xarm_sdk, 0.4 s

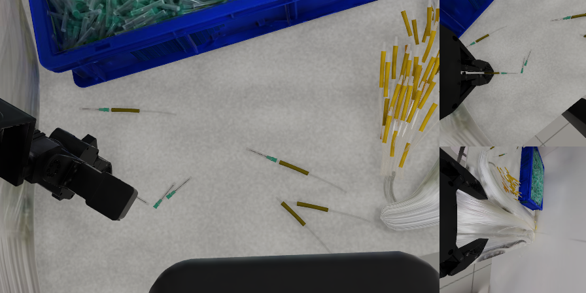R 266 -449 167, 75 30 -59, 38 -92 2, 103. L 244 327 15, 0 0 -100, -89 46 0, 4. Camera 144 -17 866, 17 18 -97, 4 -98 -17
right.set_servo_cartesian([266.4, -449.0, 167.1, 178.1, -54.0, 24.0])
right.set_gripper_position(850)
left.set_servo_cartesian([244.4, 327.1, 15.2, 179.9, 0.1, -117.6])
left.set_gripper_position(33)

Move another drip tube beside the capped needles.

left.set_servo_cartesian([242.6, 325.4, 15.0, 180.0, -0.6, -117.7])
left.set_gripper_position(162)
